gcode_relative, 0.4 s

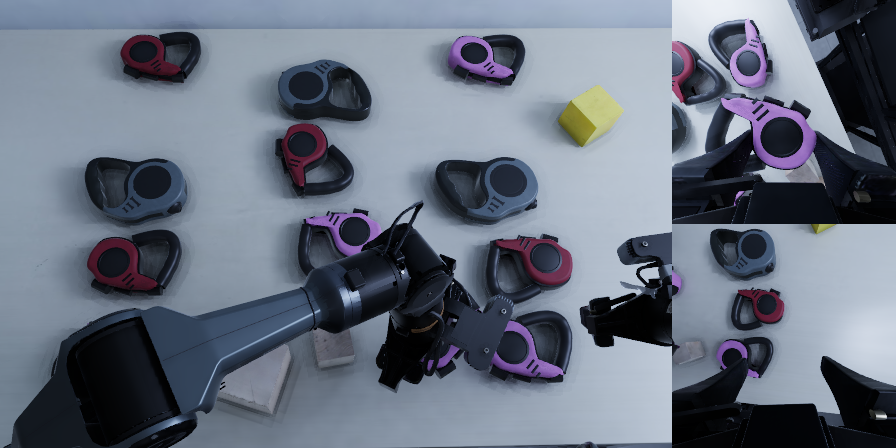R 203 -365 129, 33 7 -94, 13 -99 -2, 98. L 170 -116 113, -7 -20 -98, -88 47 -3, 75. Camera 1 5 851, 40 -2 -92, 0 -100 2

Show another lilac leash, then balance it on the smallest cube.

T1 G91 G1 X0.0 Y0.0 Z0.0 A0.0 B0.0 C0.0 S99.5
T2 G91 G1 X-1.2 Y-1.2 Z-27.9 A0.1 B0.2 C-0.5 S33.9
